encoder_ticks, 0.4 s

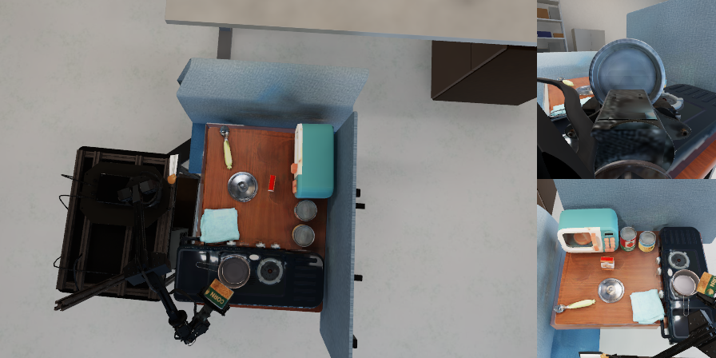R joints -64 56 -23 70 118 -129, 279 -260 99, 50 86 -6, 87 -50 1, 50. Camera 388 -19 1152, -1 10 -100, 99 11 0
1324,2680,1783,2840,3387,578,50

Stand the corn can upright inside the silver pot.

1328,2671,1792,2796,3350,563,51
